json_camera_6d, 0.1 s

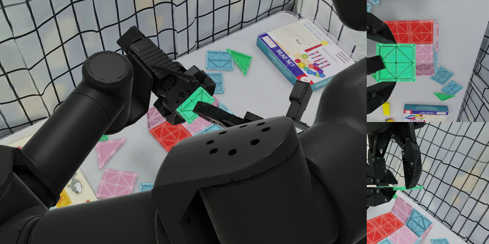R 39 -25 957, -77 -36 52, 41 34 85, 6. L 24 -37 967, 31 22 92, 72 -69 -8, 74. Camera 872, 0 -64 -77
{"right": {"position": [0.039, -0.025, 0.957], "rotation": [0.485, -0.867, 0.110, 0.413, 0.339, 0.845], "gripper": 0.006}, "left": {"position": [0.024, -0.037, 0.967], "rotation": [-0.620, -0.689, 0.375, 0.720, -0.690, -0.077], "gripper": 0.074}}

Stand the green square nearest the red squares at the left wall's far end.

{"right": {"position": [0.040, -0.026, 0.960], "rotation": [0.483, -0.869, 0.110, 0.418, 0.339, 0.843], "gripper": 0.000}, "left": {"position": [0.024, -0.037, 0.967], "rotation": [-0.620, -0.689, 0.375, 0.720, -0.690, -0.077], "gripper": 0.066}}
